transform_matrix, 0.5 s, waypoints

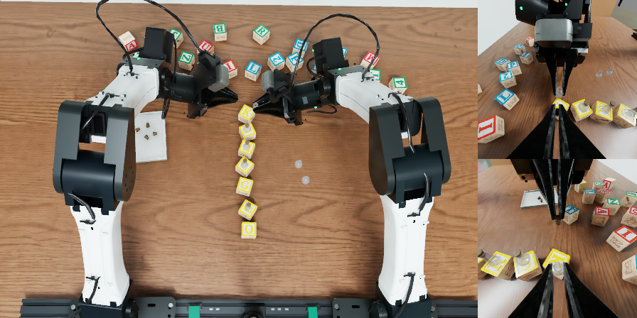R 440 -14 53, -2 90 -43, 100 2 -1, 14. L 442 46 91, 4 -91 -41, -100 -4 1, 7. Camera 20 42 877, 34 -1 -94, 0 -100 2
right matrix: 0.004 1.000 -0.024 0.440 0.432 0.020 0.902 -0.014 0.902 -0.014 -0.431 0.053; gripper: 0.014
left matrix: 0.026 -0.999 0.036 0.442 -0.413 -0.044 -0.910 0.046 0.910 0.009 -0.414 0.091; gripper: 0.007

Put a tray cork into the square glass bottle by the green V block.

right matrix: 0.001 1.000 -0.025 0.440 0.430 0.022 0.903 -0.013 0.903 -0.012 -0.430 0.055; gripper: 0.010
left matrix: 0.038 -0.999 0.024 0.439 -0.407 -0.037 -0.913 0.045 0.913 0.025 -0.408 0.089; gripper: 0.005
